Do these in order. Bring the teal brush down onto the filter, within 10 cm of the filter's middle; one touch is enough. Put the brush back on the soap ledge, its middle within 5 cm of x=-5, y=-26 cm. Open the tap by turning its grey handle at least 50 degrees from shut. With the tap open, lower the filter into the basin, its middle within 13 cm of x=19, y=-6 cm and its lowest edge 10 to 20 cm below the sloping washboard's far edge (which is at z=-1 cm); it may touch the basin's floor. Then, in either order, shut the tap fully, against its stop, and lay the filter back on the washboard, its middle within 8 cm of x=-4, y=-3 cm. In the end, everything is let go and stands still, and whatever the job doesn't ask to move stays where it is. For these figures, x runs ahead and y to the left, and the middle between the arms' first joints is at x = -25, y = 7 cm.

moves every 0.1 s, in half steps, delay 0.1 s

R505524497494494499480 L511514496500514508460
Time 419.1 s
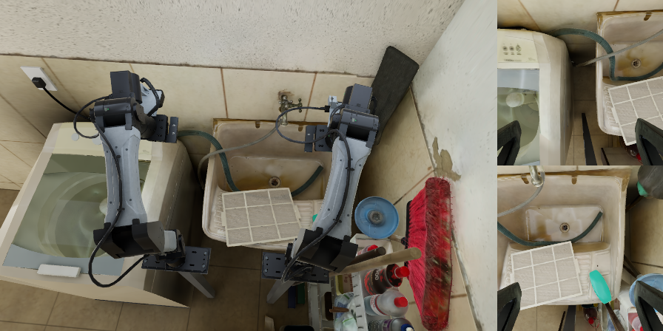C560 R559661366501589546600501494098 L443660373503588548600501492098

R509546494488488498480 L522526492503528515460
R510568490482484497489 L533540486504540521460
R513570488480482496500 L538536485509546524475
R512570490480482498500 L542534486511548525484
R514568491480484498500 L542536486509550524500
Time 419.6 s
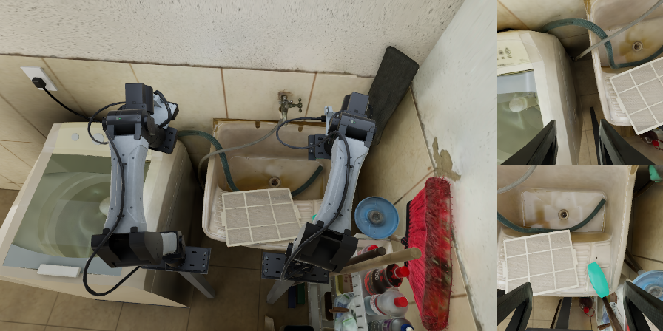C560 R560672364499593536600501500079 L448669369504589545596509473036

R514572491480484498500 L543540488508550524500
R514574489480484498500 L541544488508548524500
R517574487480484498500 L543544486508548524500
R517574487478484498500 L542544484509548524500
R517574487478484498500 L543540486510548522500
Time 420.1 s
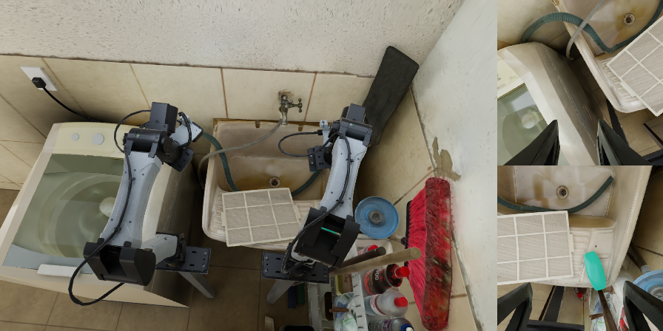C560 R562686362497597523600501508079 L457680364507590542580520444034

R515574487478484498500 L543542486508546522500
R515574485478486498500 L543542488508546522500
R515574485478486498500 L543544486508546522500
R516576483476486499500 L543546486508546520500
R516576481476486499500 L545544487508546520500
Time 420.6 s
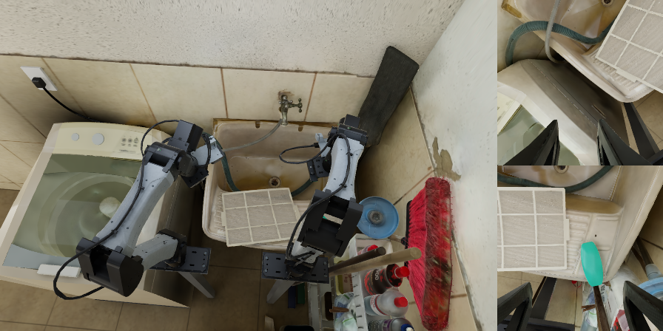C560 R565701360497600509599502516079 L466691358508592539555529421034

R516576481476486499500 L545544487508546520500
R514574480476484499500 L547544487508546520500
R514572478478486500500 L547546489509546518500
R514572478478486500500 L549546491509544518500
R515572476478488500500 L553552492513540517500
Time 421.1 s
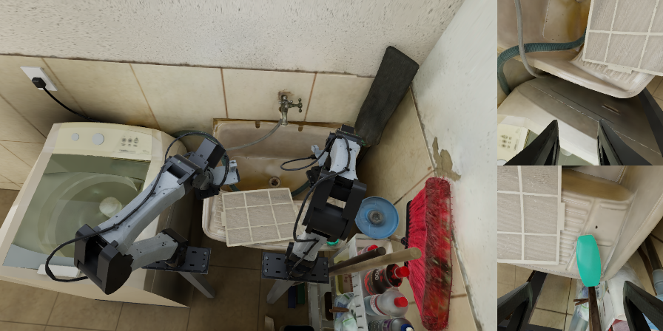C560 R568716358497600495597504523079 L475702353509592538523535409034

R515570476480488500500 L555554490517538516500
R515564476482488500500 L554558486526528511500
R513558474484490501500 L552556486531520506500
R511544478487492502500 L542544494530510502500
R509540477489494504500 L534540490534498492500
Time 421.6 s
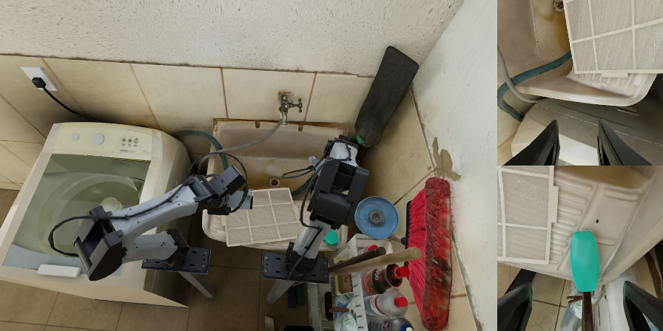C560 R570729355499599485596505528079 L485715347509590543493543410034

R509538477489494504500 L532540484535492487500
R507542475487494504500 L529550469538490485500
R503532476487494504500 L521526486530486483500
R501530474487496504500 L519524487529482479500
R502528470489496504500 L518528481529480475500
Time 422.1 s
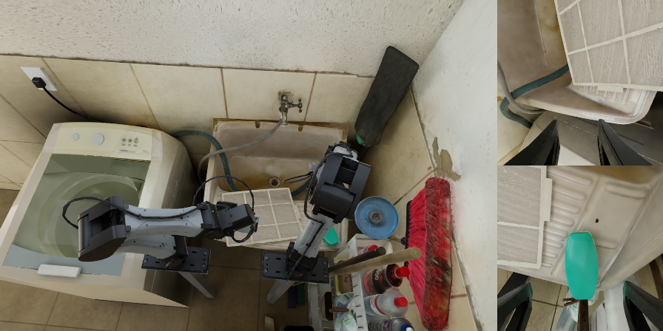C560 R572736354499598482595506530079 L489726339512582556490557419034

R503534466487498506500 L516546460529484475500
R500530467487498506500 L509534473523484478500
R500530467487496506500 L504530478522488484500
R500532467487496506500 L502528478520494490500
R499532463487496506500 L496538469520502500500
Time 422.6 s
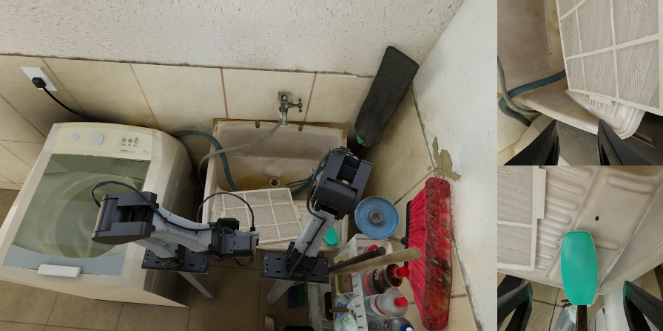C560 R574742351499598480595507530079 L491736331516574566493567426034

R498528467487498506500 L490530478516500501500
R498522469489498506500 L494520487517498497500
R499520473489498506500 L498516489517496495500
R497520473489498506500 L498516489519498498500
R496518471487496506500 L502510492517498497500
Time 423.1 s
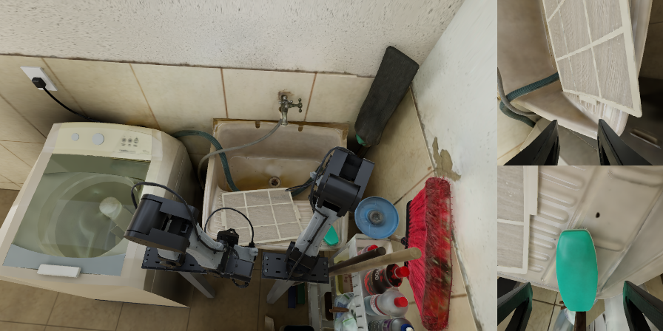C560 R575746349499598478595508530079 L489744325515569571485572432034

R493516472489496506500 L509502494514498493500
R493514472489498506500 L509500496514498493500
R493512472489498506500 L505502497513498494500
R493512472488498508500 L503504496513500496500
R492512470486498507500 L503502496513500498500
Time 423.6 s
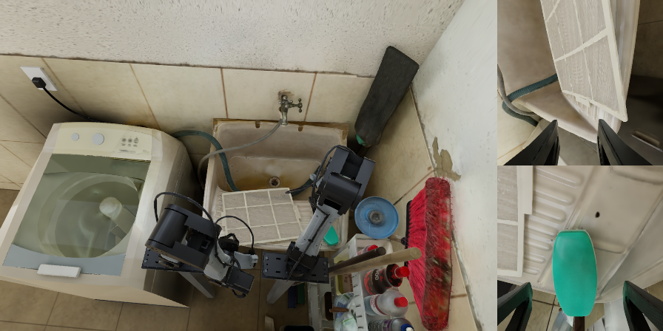C560 R576749349499597478595508531079 L490747323516566574484575436034

R491510472488498508500 L502498500511500498500
R489506473489498506500 L501494504511498498500
R491504474489498506500 L498490508509498498500
R491502476489498506500 L498490508510498500500
R489502475489498506500 L498490508510500500500
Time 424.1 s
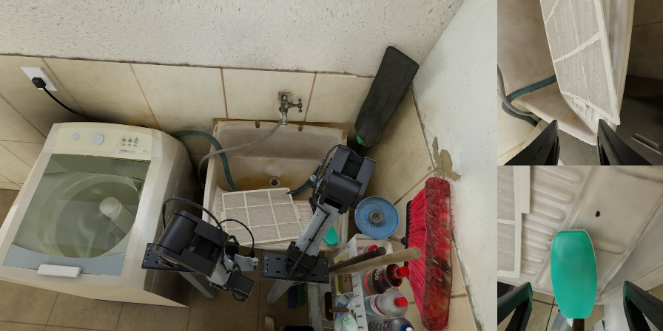C560 R576750348499597477595508531079 L490749321516565575485576437034

R490502478489498506500 L498490508510500500500
R490500480491500506500 L495492507508500502500
R493500484493500505500 L495494507506500503500
R496498491 L497496504
R496498497
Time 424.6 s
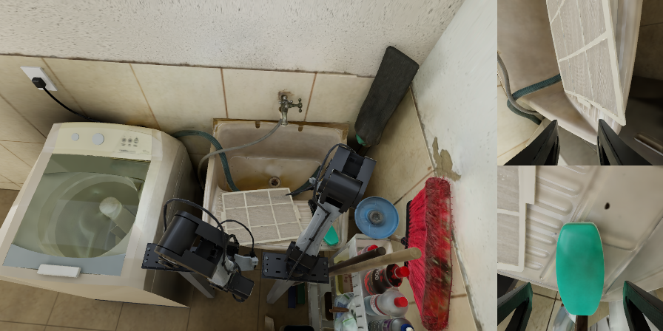C560 R575750345497596472594512531079 L490748322516562577486579440034

hold
hold
hold
hold
R512522500508496489500
R523542498514492480500
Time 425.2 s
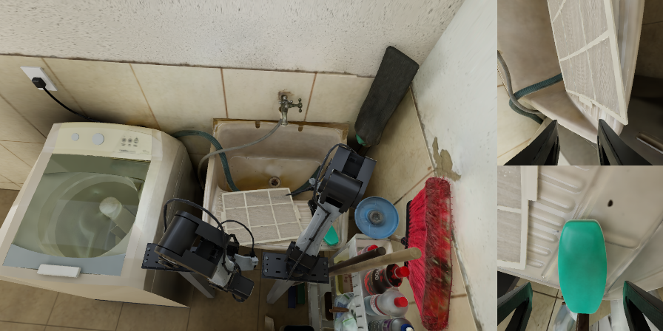C560 R575750345497596472594512531079 L490747322516561577485579440034

R524540501514492480500
R524536505513494484500
R523530509511496488500
R515532499507498493500
R509530494503498494500
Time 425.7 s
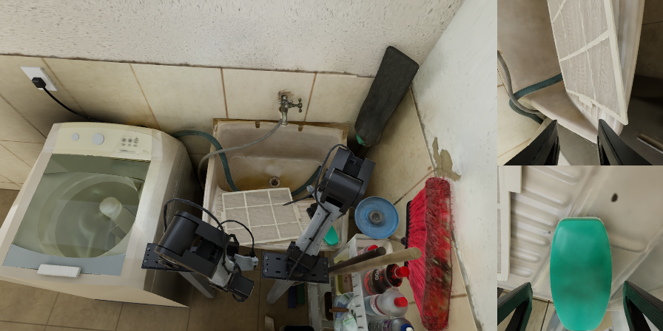C560 R575757341503596474594507534079 L490747322516561577485579440034

R510526500505498495500
R511522506505498495500
R513520507507500495500
R511520506505500495500
R511520504505500495500
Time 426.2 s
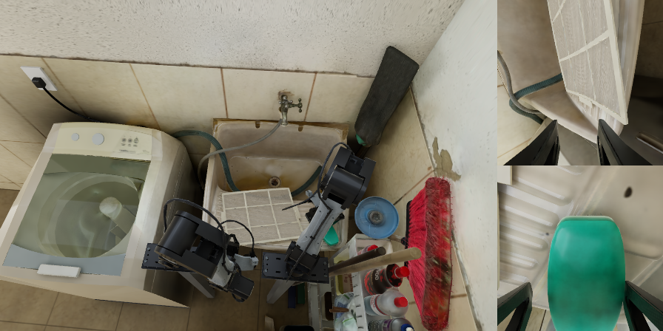C560 R575761338503596473593507535079 L490747322516561577485579440034

R509520506505500497500
R511514508505500497500
R511508508505500497500
R508504510505500495500
R508502510505500495500
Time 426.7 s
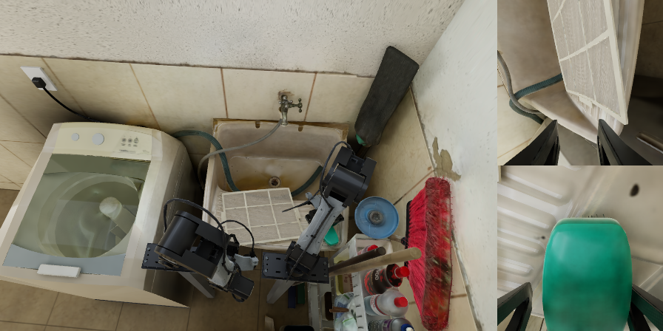C560 R576764338503596473593507535079 L490747322516561577485579440034

R508502510505500497500
R508502510
R507502507
R505500507
R504500503
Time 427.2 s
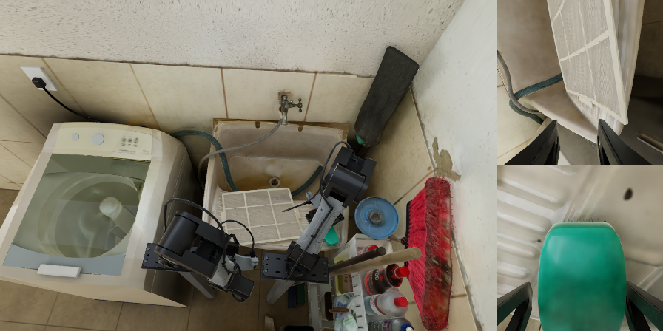C560 R576764339504597475593505535079 L490747322516561577485579440034

hold
hold
hold
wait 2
R500500500500500500467
R500500500500500500467
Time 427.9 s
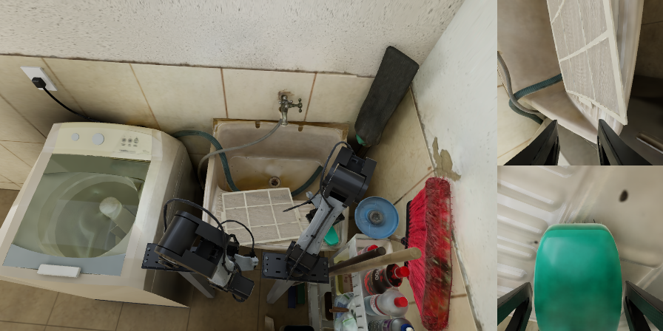C560 R577764339505597475593505535072 L490747322516562577485579440034

R500500500500500500482
R498500500500500500490
R498500500500500500490
R498500500500500500490
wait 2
R483470493493510503490
R468442486489518506490
R444418505494526501490
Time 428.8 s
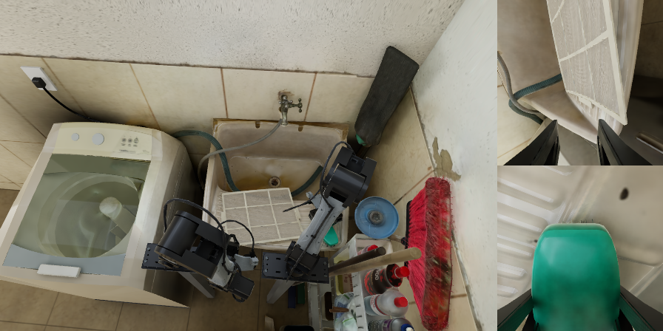C560 R576763338504596474594505534057 L490747322516562577485579440034

R428408537503528494490
R414432554507526495490
R412460554509526498490
R416480545504526499490
R415490540504526499490
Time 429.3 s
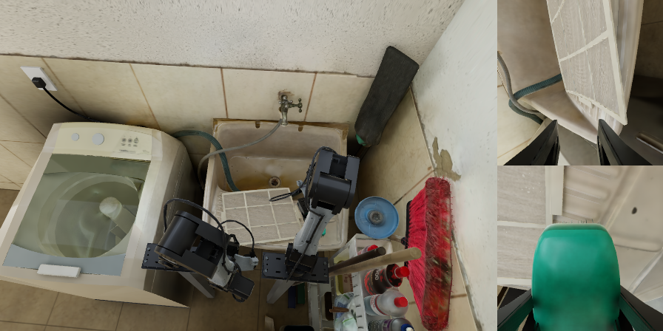C560 R563752345505597475596501526057 L490747322516562577485579440034

R414496544504524499490
R414502542502524498490
R413506538500524500490
R413508536500524500490
R415506536500522500490
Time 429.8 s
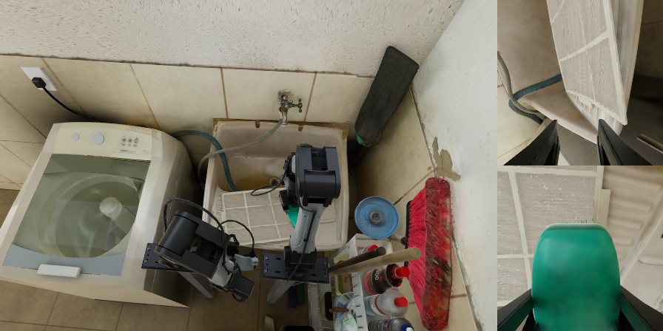C560 R547753352506597477598499519057 L490747322516562577485579440034

R416508543504518501490
R419512549506516501490
R420514554510514502490
R434532536506510501490
R447546518504504503490
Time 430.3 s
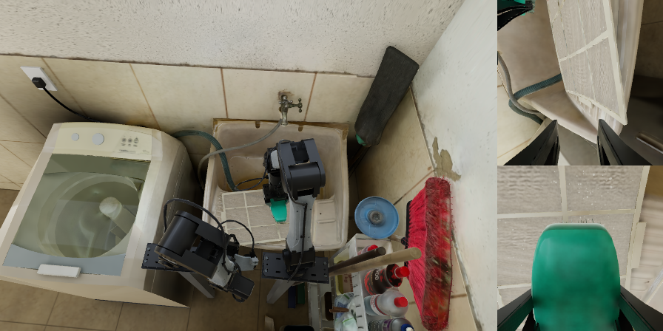C560 R532756360506598479599497515057 L490747322516562577485579440034

R460552504
R473538505
R481530504502502502490
R486526499
R489528492
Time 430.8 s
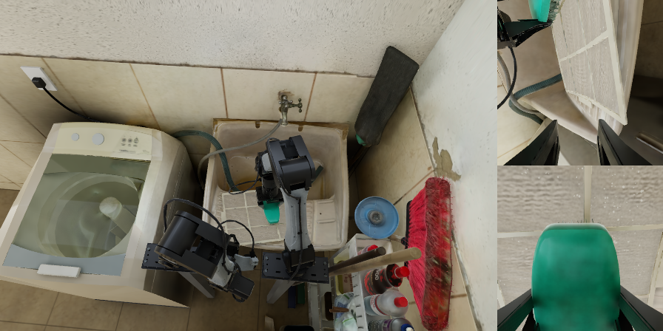C560 R527763360506598479599497515057 L490747322516562577485579440034

R490526488498502502490
R489522492
R489522496
R489522496
R489522494
